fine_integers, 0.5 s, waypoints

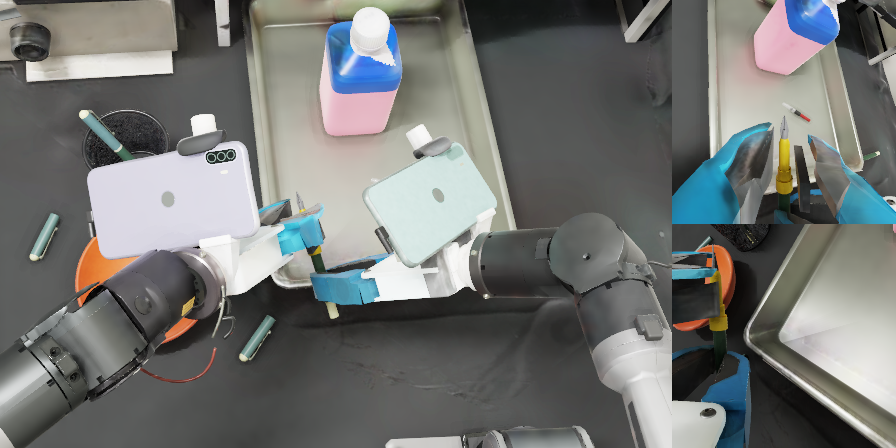R 213 -99 109, 31 58 -75, 42 -79 -44, 9. L 274 -79 147, 53 -55 -65, -16 -81 56, 6. Camera 4 3 866, 34 -15 -93, -18 -98 9
21343,-9907,10882,-24767,-4436,-5821,920,27385,-7893,14668,24023,163,7609,613

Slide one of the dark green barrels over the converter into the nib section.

21061,-9868,10826,-24799,-4531,-5581,0,27340,-7840,14533,24141,82,7550,3340
